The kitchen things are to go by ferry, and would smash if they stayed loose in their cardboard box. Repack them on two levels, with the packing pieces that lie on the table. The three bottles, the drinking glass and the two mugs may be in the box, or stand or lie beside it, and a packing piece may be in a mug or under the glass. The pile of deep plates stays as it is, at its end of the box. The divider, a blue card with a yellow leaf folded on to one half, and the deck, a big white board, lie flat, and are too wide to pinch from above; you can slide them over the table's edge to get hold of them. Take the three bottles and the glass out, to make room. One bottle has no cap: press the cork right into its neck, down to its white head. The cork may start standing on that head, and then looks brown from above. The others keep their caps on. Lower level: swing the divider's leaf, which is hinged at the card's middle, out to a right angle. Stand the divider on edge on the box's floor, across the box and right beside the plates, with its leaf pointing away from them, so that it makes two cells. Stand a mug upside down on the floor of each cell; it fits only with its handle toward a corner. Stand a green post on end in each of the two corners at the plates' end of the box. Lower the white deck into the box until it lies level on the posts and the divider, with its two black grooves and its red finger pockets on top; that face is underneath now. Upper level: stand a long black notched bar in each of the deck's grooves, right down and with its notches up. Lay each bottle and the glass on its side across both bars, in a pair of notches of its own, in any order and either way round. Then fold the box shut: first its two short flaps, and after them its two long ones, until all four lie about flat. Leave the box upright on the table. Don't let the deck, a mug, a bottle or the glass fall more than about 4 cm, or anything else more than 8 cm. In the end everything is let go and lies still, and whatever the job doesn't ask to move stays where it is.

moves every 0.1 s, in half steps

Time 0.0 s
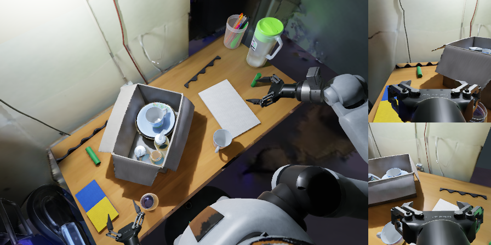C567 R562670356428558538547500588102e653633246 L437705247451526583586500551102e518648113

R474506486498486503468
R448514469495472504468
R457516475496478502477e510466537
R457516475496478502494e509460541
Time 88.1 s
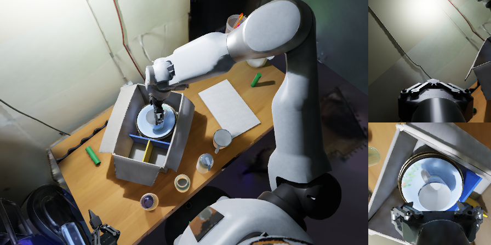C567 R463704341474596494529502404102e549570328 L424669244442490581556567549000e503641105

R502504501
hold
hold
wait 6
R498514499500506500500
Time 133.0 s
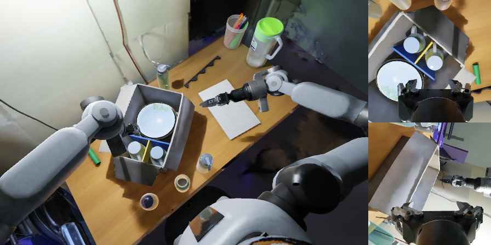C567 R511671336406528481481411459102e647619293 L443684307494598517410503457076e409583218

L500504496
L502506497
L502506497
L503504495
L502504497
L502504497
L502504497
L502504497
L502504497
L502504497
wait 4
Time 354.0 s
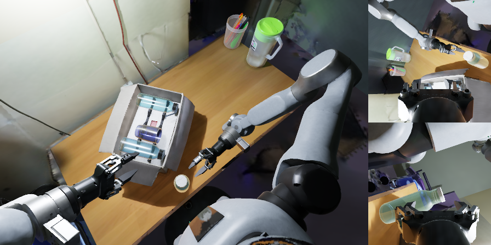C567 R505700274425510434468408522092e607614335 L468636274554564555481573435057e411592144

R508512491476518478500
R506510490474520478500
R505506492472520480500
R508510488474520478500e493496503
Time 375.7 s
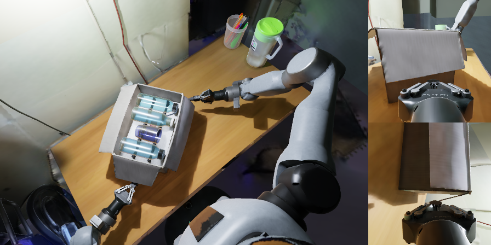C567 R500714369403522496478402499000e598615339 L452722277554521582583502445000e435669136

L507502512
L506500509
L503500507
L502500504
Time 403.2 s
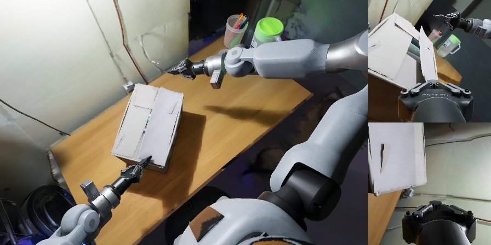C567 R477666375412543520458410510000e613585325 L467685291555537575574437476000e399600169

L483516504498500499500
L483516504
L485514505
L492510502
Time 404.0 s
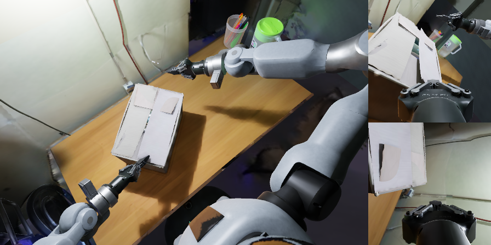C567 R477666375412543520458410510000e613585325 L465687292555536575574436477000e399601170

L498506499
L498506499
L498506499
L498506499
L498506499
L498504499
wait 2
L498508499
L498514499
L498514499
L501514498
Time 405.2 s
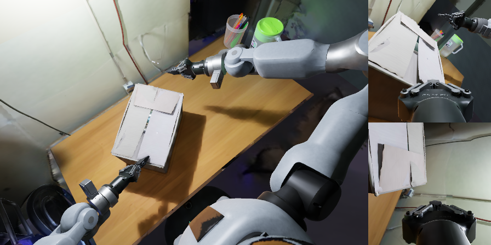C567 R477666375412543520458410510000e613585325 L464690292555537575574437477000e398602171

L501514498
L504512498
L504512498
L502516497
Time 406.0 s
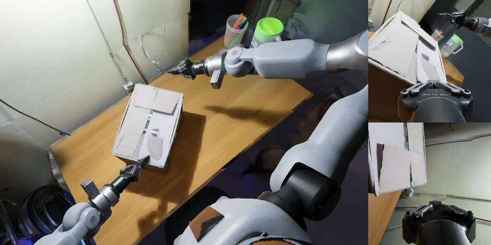C567 R477666375412543520458410510000e613585325 L464691293555536575574437476000e398603173

hold
hold
R500500500500500500540 L499472497500500500540
R500500500500500500540 L499442494500500500540
R500500500500502500540 L500448500501500498540
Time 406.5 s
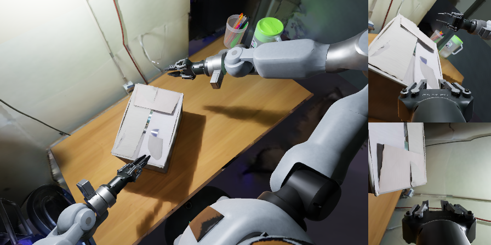C567 R477666375412543520458410510028e613585325 L463687292554537575574437477027e399601169

R500500500500502500540 L502450494501500498540
R498500499500500500540 L494448487500500500540
R498498499500500500540 L495446490503502499540
R500498500500500500533 L499468494503502499533
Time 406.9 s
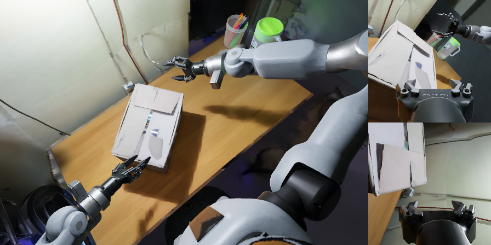C567 R477666375412543521458410510082e613585325 L462678290555537575574437478081e402600160

R500500500500500500520 L500472493503500499520
R500498500500500500509 L499472490501500498509
L500472493
L499476494
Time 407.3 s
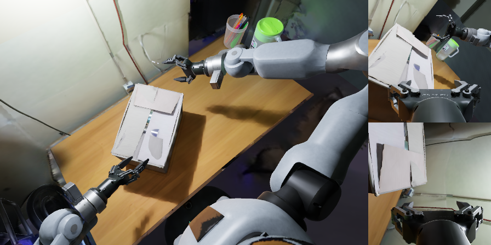C567 R477666375412543521458410510102e613585325 L460673288554537575574436478101e404602154

L500478496
L502482497
L502484497
L502484497
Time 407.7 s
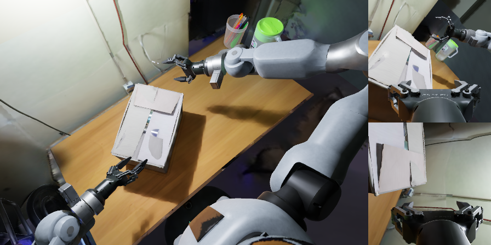C567 R477666375412543521458410510102e613585325 L460671288555537575574436478101e405602151

L502484497
L502484497
L501488498
L503492499
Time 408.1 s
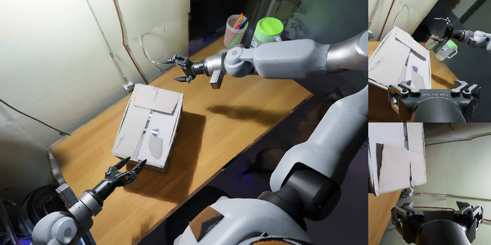C567 R477666375412543521458410510102e613585325 L459669287555537575574436477101e406603149

L504494500
L504494500
L504494500
L504494500
L504494500
L502496501
hold
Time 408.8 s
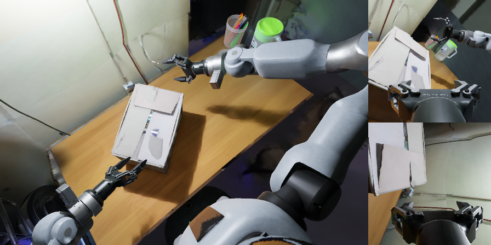C567 R477666375412543521458410510102e613585325 L460669287555536575574436477101e406603149

hold
hold
hold
hold
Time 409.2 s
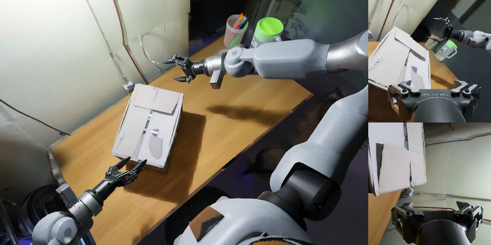C567 R477666375412543521458410510102e613585325 L460669287555536575574436477101e406603149

hold
hold
hold
hold
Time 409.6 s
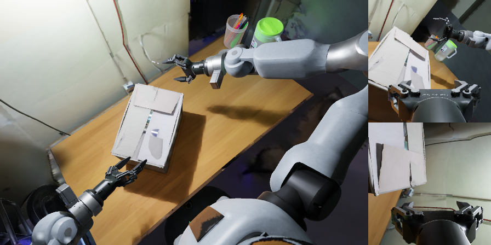C567 R477666375412543521458410510102e613585325 L460669287555536575574436477101e406603149

hold
hold
hold
hold
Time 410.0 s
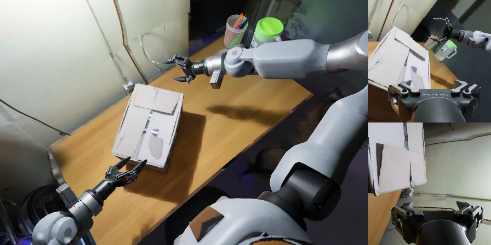C567 R477666375412543521458410510102e613585325 L460669287555536575574436477101e406603149

done
